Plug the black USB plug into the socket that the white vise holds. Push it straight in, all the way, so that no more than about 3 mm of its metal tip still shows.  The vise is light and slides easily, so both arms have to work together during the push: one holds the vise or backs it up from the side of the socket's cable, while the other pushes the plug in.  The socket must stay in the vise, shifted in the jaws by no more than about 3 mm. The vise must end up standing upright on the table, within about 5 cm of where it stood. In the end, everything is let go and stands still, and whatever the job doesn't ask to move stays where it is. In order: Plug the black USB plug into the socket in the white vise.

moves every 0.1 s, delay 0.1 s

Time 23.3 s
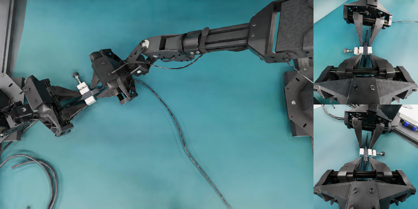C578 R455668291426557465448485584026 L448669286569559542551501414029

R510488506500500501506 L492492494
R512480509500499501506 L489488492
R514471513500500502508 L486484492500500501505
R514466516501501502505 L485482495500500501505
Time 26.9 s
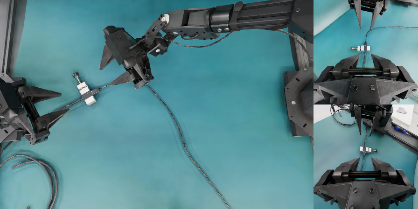C578 R466652297426556463447485584042 L440654281569558542552501414042

done
